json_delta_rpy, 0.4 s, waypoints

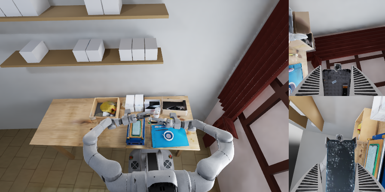R 495 -2 267, 13 99 3, 19 1 -98, 86. L 562 34 270, 24 -97 5, -17 0 98, 69. Camera -95 68 1306, 64 0 -76, -1 -100 -1

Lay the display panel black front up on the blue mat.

{"right": {"position": {"x": -4.9, "y": 7.5, "z": -7.4}, "rotation": {"roll": -0.4, "pitch": 0.7, "yaw": 0.3}, "grip": 0.71}, "left": {"position": {"x": 0.0, "y": 0.0, "z": -0.2}, "rotation": {"roll": 0.1, "pitch": 0.0, "yaw": 0.0}, "grip": 0.49}}
